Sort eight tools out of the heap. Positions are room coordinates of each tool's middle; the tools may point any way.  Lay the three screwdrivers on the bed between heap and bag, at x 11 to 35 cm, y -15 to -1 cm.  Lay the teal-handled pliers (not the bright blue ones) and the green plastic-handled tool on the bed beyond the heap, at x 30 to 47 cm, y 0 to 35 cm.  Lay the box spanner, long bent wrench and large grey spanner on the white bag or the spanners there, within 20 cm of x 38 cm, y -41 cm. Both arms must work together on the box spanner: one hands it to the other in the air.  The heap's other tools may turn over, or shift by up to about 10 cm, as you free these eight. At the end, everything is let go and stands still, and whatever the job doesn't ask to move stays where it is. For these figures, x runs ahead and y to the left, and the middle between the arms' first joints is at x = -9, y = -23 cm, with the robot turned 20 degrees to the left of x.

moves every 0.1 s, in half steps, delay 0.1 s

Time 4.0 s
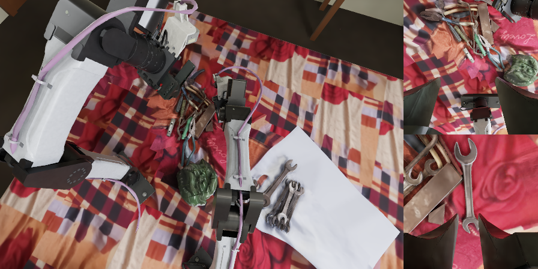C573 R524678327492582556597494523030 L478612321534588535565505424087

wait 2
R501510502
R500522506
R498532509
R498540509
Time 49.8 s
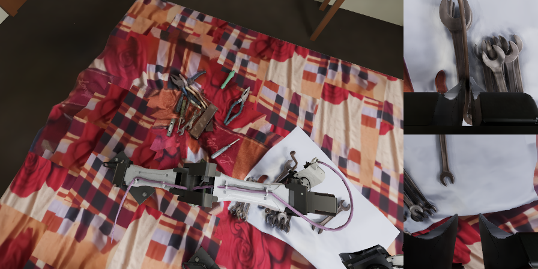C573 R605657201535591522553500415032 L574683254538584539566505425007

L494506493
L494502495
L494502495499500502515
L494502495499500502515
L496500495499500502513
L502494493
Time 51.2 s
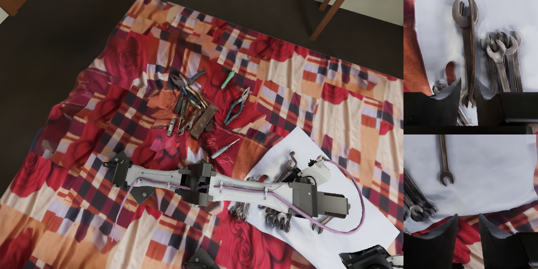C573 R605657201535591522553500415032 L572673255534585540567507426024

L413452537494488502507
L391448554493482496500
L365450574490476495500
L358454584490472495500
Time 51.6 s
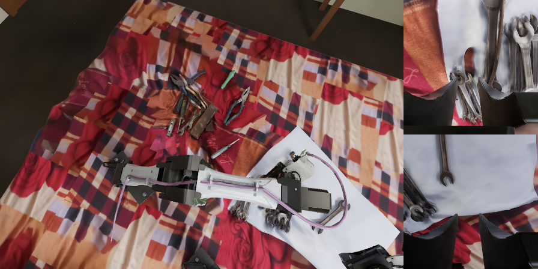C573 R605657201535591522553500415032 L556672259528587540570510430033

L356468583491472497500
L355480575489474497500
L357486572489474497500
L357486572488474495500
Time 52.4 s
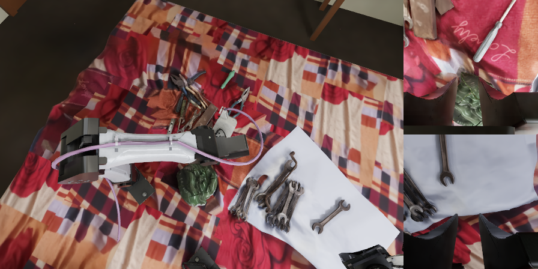C573 R605657201535591522553500415032 L502669288512591539590507458033

L357498566489484499500
L361502560489488499500
L367506559489492499500
L391518547492498500500
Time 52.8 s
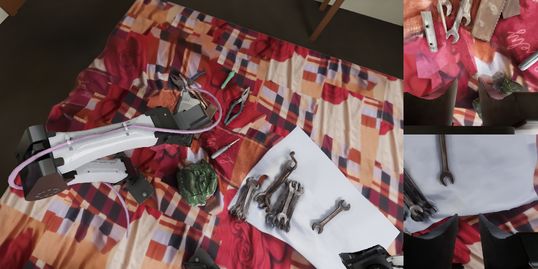C573 R605657201535591522553500415032 L481669299506593537596505472033

L413528538492502500500
L452542527494508500500
L475552520496512499500
L492550509496512499500
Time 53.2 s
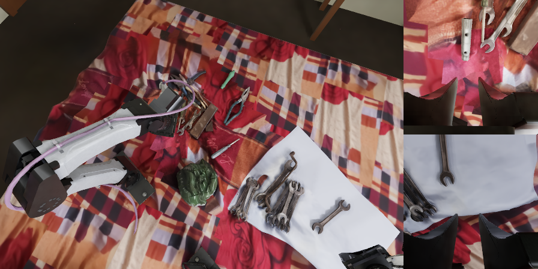C573 R605657201535591522553500415032 L468675308504593535597504477033

L494546502494510500500
L498532499496508499500
L498524501498506499500
L498518501
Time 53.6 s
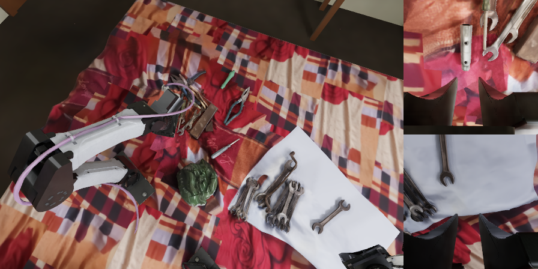C573 R605657201535591522553500415032 L467681309505594534597504474033

L498516499
L497510497
L497506497
L498504499
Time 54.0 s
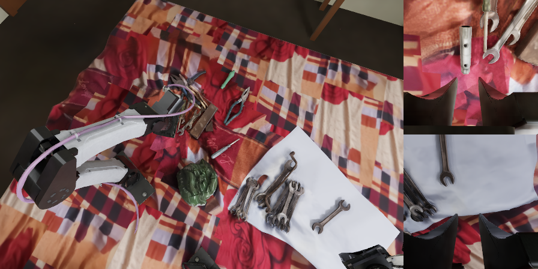C573 R605657201535591522553500415032 L467683309504594534597505474033

L498504499
L498504499
L499502496
hold
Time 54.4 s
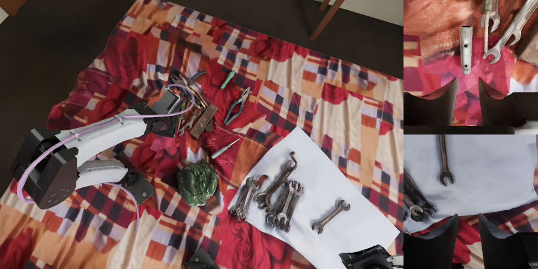C573 R605657201535591522553500415032 L467683309505594533596504473033

hold
hold
hold
hold
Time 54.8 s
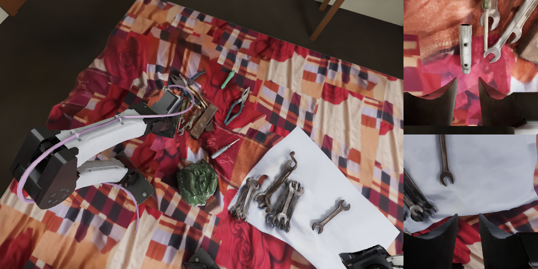C573 R605657201535591522553500415032 L467684308505594532596504473033

L496506501501502498500
L492514502
L492520502499504498500
L496522501
L499524504
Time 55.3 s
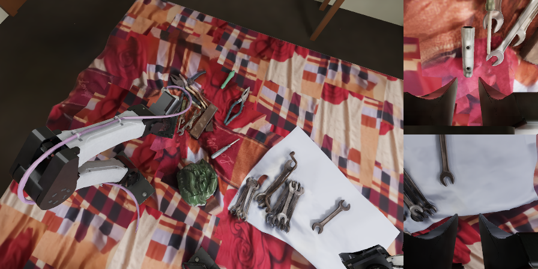C573 R605657201535591522553500415032 L466686310508594534596502472033

L499530502497504503500
L499534502495502504500
L499534502495502504500
L499530502
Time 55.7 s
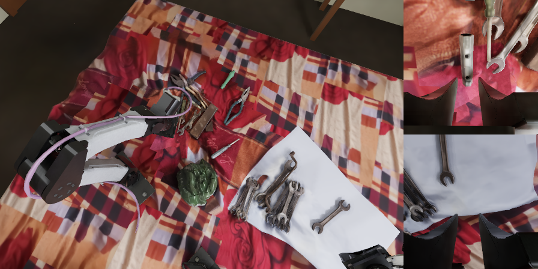C573 R605657201535591522553500415032 L467690311508594534596502471033

L498526501
L498520499497500503467
L494520493493500506467
L492518488493500504483
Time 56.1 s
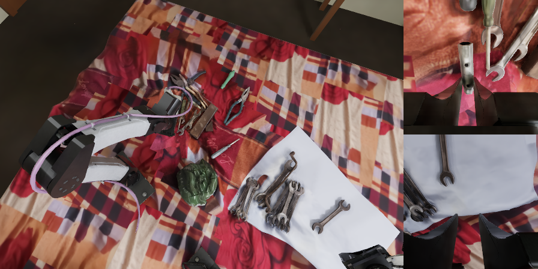C573 R605657201535591522553500415032 L468691313509593536596501471017

L492518488493500506483
L492518488493500506483
L490518488493500506490
L492518488493500506490
L492518488493500506490
L492518488493500506490
L492518486491500505490
L492518488491500505490
L492518488493500506490
L492518488493500506490
R489496512503498503508 L493500492493500506490
R476494526506496507508 L499484496493500506490
R455490551512492513505 L499444498493500504490
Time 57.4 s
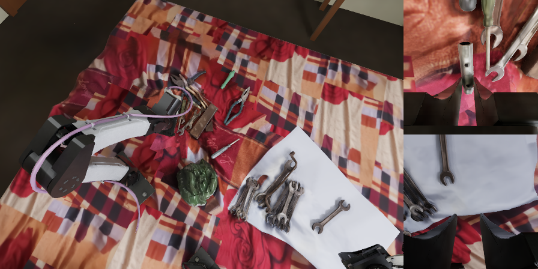C573 R604657201533592522553501416039 L467691312508594533596503471018

R439482577519488515500 L507406508
R418474604527484521500 L536364514504504484490
R406464618534484523500 L558340512506508471490
R395456630539484526500 L590370481494518452490
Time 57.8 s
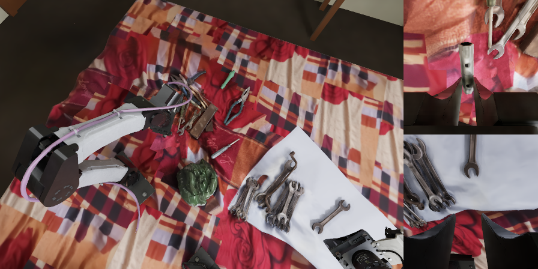C573 R593657214519593531560515421040 L466675309507596527595501470017

R390454633540486528500 L620406454484526438490
R384456635541486532500 L634440424469532430490
R379460632540488536500 L642450410461534424490
R376462629539488540500 L645448406458530421490
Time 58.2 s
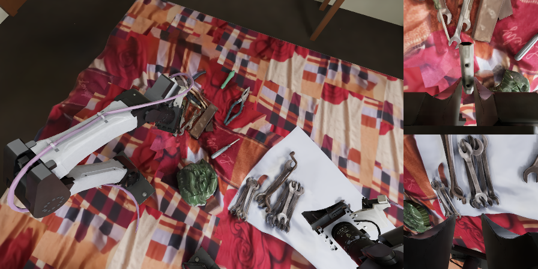C573 R576653236502588548564536432040 L484665304540590517586469459017

R373460628539488540500 L635456393452532424490
R376458629539490540500 L614464391452528437490
R373458626538490545500 L594468397451526448490
R372458622537490547500 L569478417456520463490
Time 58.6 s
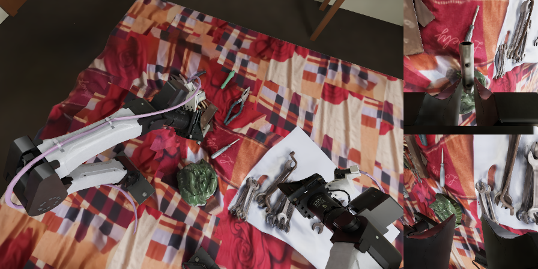C573 R561650255485578561562555444040 L502661294570571499563438454017

R368458619533490548500 L548484431461516474490
R368476609526492546500 L530490447468510484490
R369496600518494547500 L521490458476508490490
R386522572506498540500 L511494467480506496490
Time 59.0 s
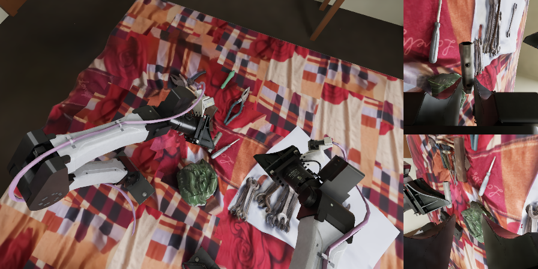C573 R543646277470560574557574463040 L510659287580559486549423459017

R405540551497502532500 L507496475485506498490
R432548531490504524500 L506498479489506499490
R451546519487504519500 L505498482492506500490
R472534511489506512500 L506498484492506500490
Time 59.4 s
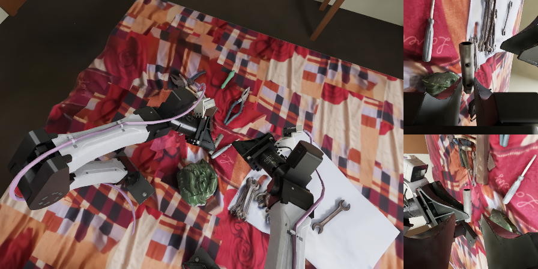C573 R529649286462553576549581468040 L511658286581557484548421462017

R483528507492504507500 L506498484492504500490
R489522503493504504500 L505496488494504500490
R492520500492502502500 L504496493
R493520498494502502500 L503496497
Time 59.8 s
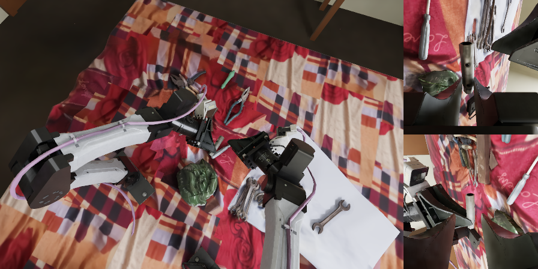C573 R527651288461553576546582466040 L511659284580557481548420463017

R495520497494500502500 L502496499
R495518497494500502500 L502496501
R493518498 L502496501
R495516497 L503496503
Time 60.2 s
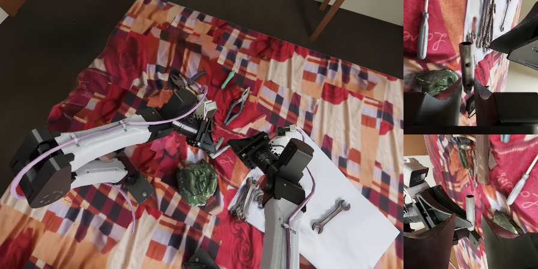C573 R526652288462554575546582465040 L511659283580556480547420464017

R495510497 L501496504
R499504498 L501496504
L501496504
L503496503
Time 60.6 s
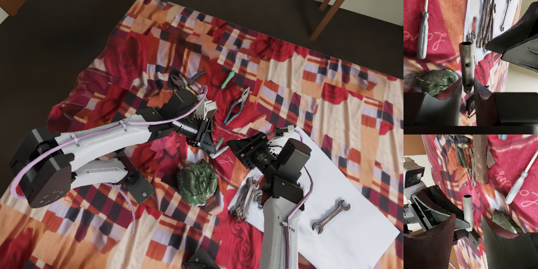C573 R526653288461555574546581464040 L511659283580557480547420464017

L503496503
L501496504
hold
hold
hold
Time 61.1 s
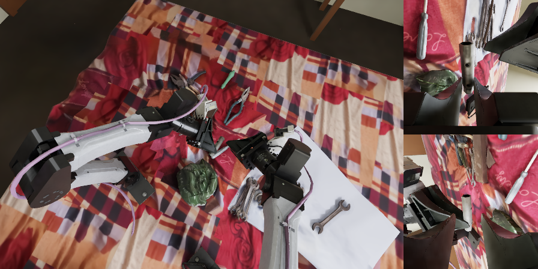C573 R526653288461555574546581464040 L511658283580556480547420464017

R489504503
R479508506
R470512513
R472512517
R477514520
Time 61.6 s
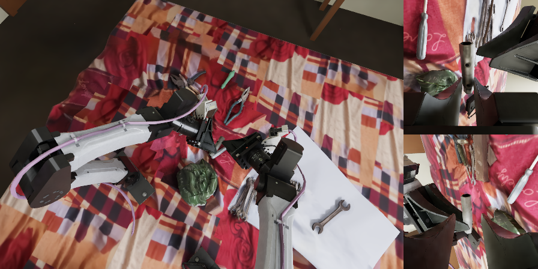C573 R521655289460555574546581465040 L511658283580556480547420464017

R479520521
R486518517
R489514514
R497506509500504500460
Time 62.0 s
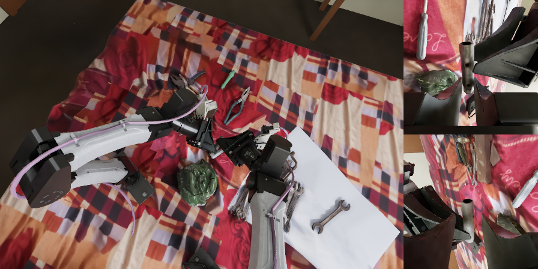C573 R518658291460555574546581464040 L511658283580556480547420463017

R500502506502504499460
R504500505500502500482
R503498503500502500483
R504498505502502499483
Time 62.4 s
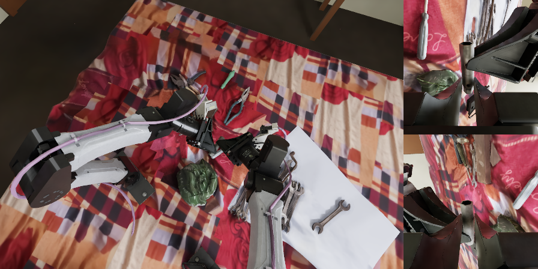C573 R517659291461555574545581464018 L511658283580557480547420463017

R504498505502502499483
R503498503
R503498503
R503498503
R503498503
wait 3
L501500498498500501519
L501500498498500501519
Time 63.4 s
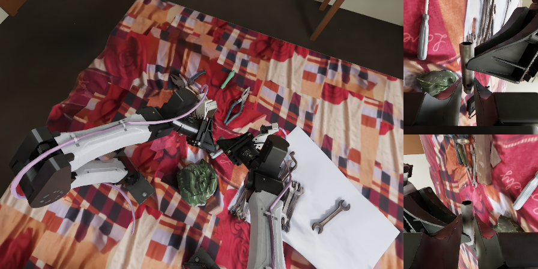C573 R517658292461554574545582464018 L511658284580557480547420463018

L499500498498500501517
hold
R497498497 L499504502
R497498497 L499504502
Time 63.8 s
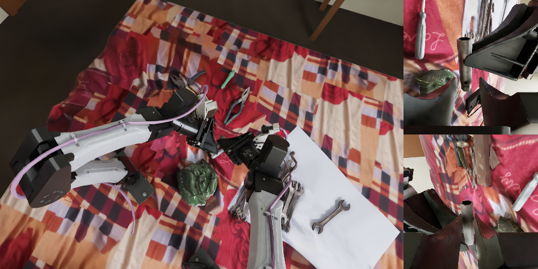C573 R518659292462555575545581463018 L511658283580556479546419464035

R498498499 L499504504
R498498499 L487492512
R498498499 L477482521
R512498486497496497490 L456462540506498498500
R526500476493496492490 L439442556511500495500
R558496462491494484490 L429460576525498513486
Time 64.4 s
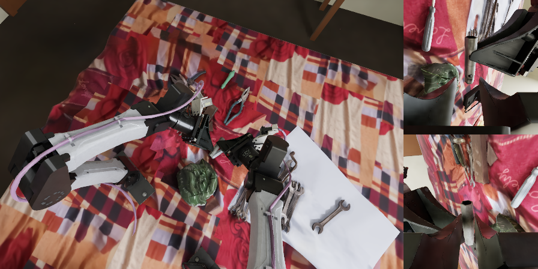C573 R518661289461559570544579458018 L504654288577560480554421470035

R587484455493494475490 L427486591538496530486
R617480444492492465490 L432524600549490546491
R631482434491488457490 L432556606552484562500
R645490425489486449490 L427574603547476574500
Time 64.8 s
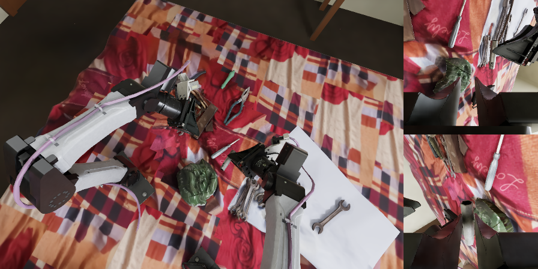C573 R532661276465572560550569447018 L494652300565575494569438462022

R651500419485484444490 L421576607546470578500
R654508414481484443490 L421576605542468577500
R657512409478486442490 L421574599539468576500
R657512405476486442490 L432572585533472567500
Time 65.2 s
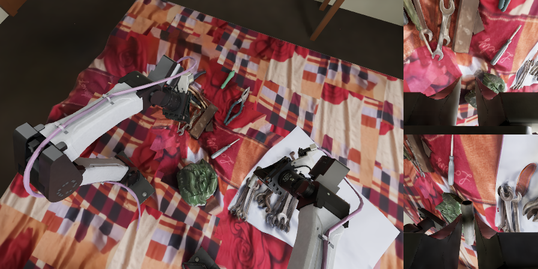C573 R554662261479584550565550443018 L485663315534592518590474465022

R656512401475488443490 L440568578527474557500
R657512397473488443490 L456566563520480540500
R654510393471490446490 L471566548515486529500
R648526393470492448490 L477560528508490519500
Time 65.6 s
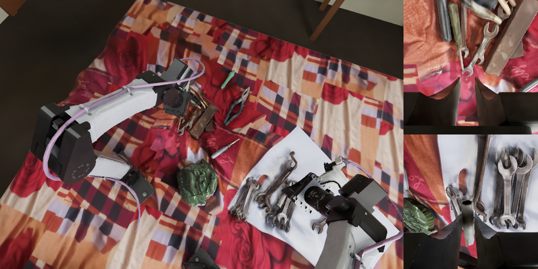C573 R576665245499592539576526440018 L481672326513594531596496472022

R641542397471492450490 L476560509501494516500
R600574424476494463490 L474554497498496513500
R550604443480494481490 L475548495498496513500
R512604463482496497490 L475540493497496511500
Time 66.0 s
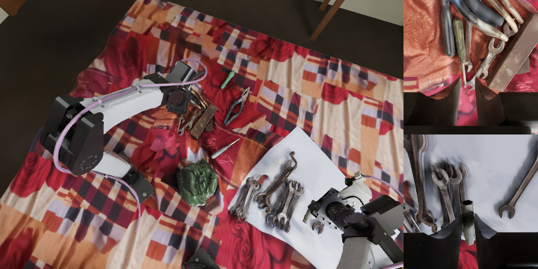C573 R595674235520593532580503441018 L481677328511593534596498473022

R499584475487498500490 L476538490495498512500
R503554482493500498490 L476534488495498512500
R504538486493500498490 L476530488495498512500
R502528487493502498490 L476526488497498511500
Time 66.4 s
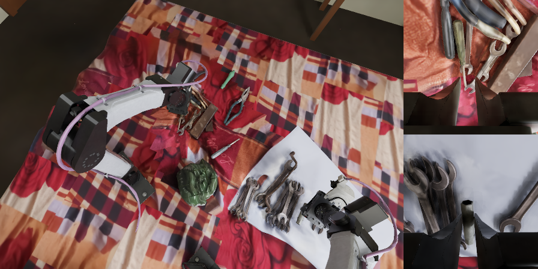C573 R595684233518594530581502442018 L481678329511594534596499473022

R502524487493502498490 L476526488497498509500
R502516487 L476526488497498509500
R503512489 L478526488497498509500
R503512489 L481520493497498509500
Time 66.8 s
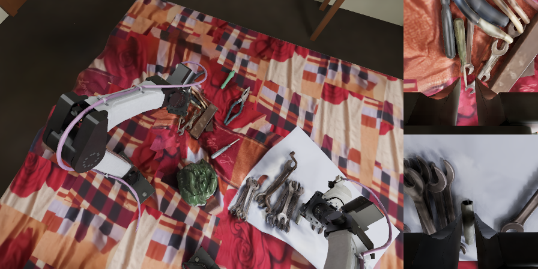C573 R595687233518594529581502442018 L480680328509594533596500473022

R503512489 L487512498498498507500
R503510489 L492506500
R502510487 L496502499
R501510489 L498502499
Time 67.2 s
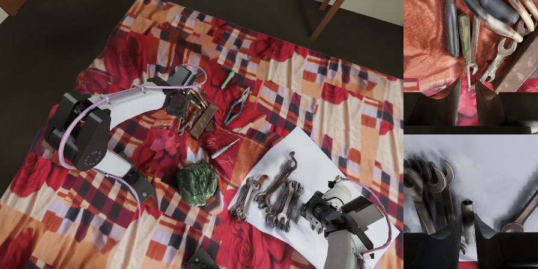C573 R595687233519594529581502442018 L479681327506594532596502474022

R502510491
R500508492
R500506492
R500506492
R500506492
R500506494
R498506494
R498502494 L498510501
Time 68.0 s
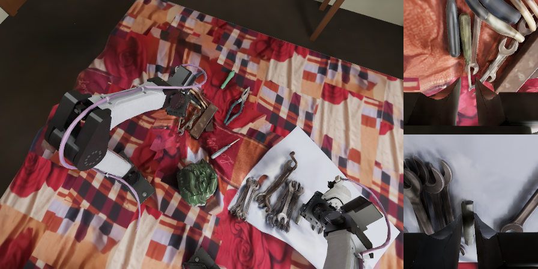C573 R595687233519594529581501442017 L478682327506595532597503474022

R498498494 L497520503500496500500
R498498494498500501514 L499528504
R498498494498500501512 L502528506
R503482497499500502510 L503526510
R509466502 L503526511
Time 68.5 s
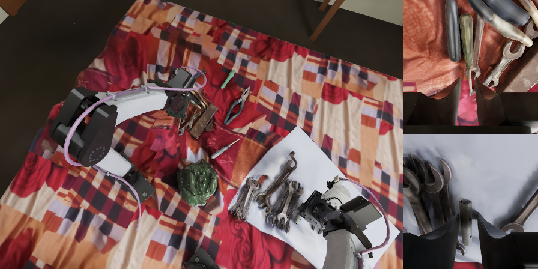C573 R594688232519594527581500442028 L478687328505595532597503475022

R512434505 L503524511
R517402514508500493500 L503524510
R512366511517502487500 L505520509
R501338504521506481500 L504518507
